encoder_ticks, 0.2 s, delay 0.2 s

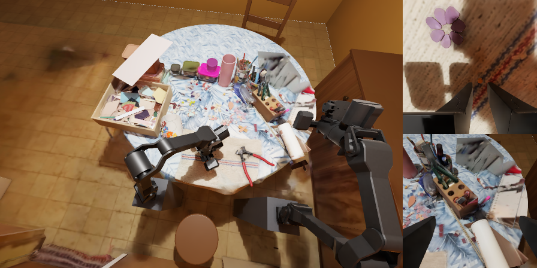R joints 2 70 74 -43 -1 1, 354 -296 290, 77 5 -64, 4 -100 -3, 86. L joints -47 104 66 -53 -1 9, 213 89 29, -1 2 -100, -83 -56 -1, 15. Camera -7 71 815, 39 6 -92, 16 -99 1
2066,2844,2888,1554,2035,2058,86,1517,3233,2796,1448,2042,2154,15

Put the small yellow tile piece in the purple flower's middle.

2066,2844,2888,1554,2035,2058,86,1516,3241,2786,1465,2042,2152,15
